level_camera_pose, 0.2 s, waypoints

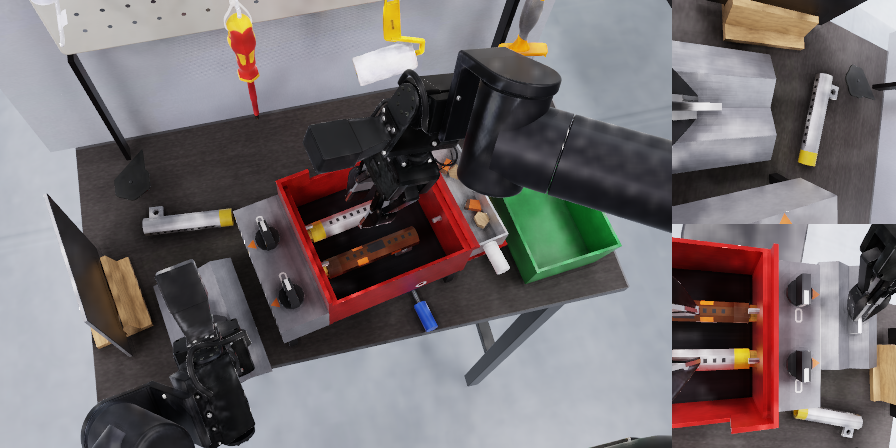R 36 775 353, -35 93 -14, -39 0 92, 35. L -163 876 223, -22 81 54, 93 0 38, 6. Camera 953, 0 92 39, 100 0 0
R509694338465593486461500592035 L459719306478581554593500538006

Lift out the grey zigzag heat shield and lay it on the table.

R509694338465593486461500592036 L459727305478582553593500538000
